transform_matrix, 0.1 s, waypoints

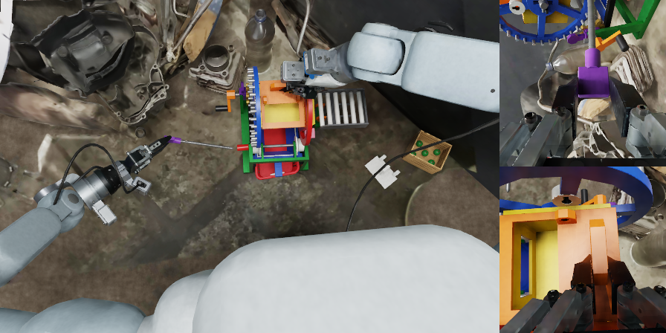R 489 -65 292, 20 47 -86, 98 -3 21, 10. L 405 231 219, 56 -79 -25, -3 29 -96, 26. Camera 104 48 1194, 22 -2 -98, -9 -100 0
right matrix: -0.070 0.977 0.200 0.489 0.883 -0.033 0.468 -0.065 0.464 0.209 -0.861 0.292; gripper: 0.010
left matrix: -0.825 -0.029 0.565 0.405 -0.548 0.286 -0.786 0.231 -0.139 -0.958 -0.252 0.219; gripper: 0.026

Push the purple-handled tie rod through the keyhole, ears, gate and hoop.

right matrix: -0.069 0.977 0.199 0.490 0.884 -0.033 0.467 -0.065 0.463 0.209 -0.861 0.285; gripper: 0.000
left matrix: -0.829 -0.035 0.558 0.405 -0.543 0.289 -0.788 0.231 -0.134 -0.957 -0.258 0.219; gripper: 0.000
